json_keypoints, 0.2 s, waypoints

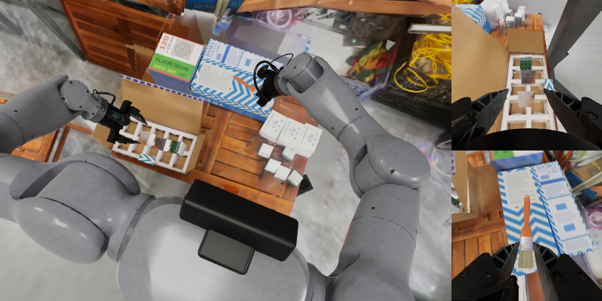R 474 57 151, 8 42 -90, 98 -20 0, 24. L 193 372 126, 5 -57 -82, -100 -9 0, 66. Camera 71 18 1021, 19 7 -98, 38 -92 1
{"right": {"points": [463.9, 6.4, 259.5, 452.3, 61.1, 151.1, 495.2, 52.4, 150.9]}, "left": {"points": [186.5, 440.5, 224.1, 150.1, 368.6, 125.4, 236.0, 376.3, 125.7]}}

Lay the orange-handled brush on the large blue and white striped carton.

{"right": {"points": [462.8, 7.4, 236.6, 462.6, 59.3, 127.9, 482.3, 55.5, 127.9]}, "left": {"points": [186.5, 440.3, 224.4, 149.3, 368.5, 125.5, 236.2, 376.5, 125.6]}}
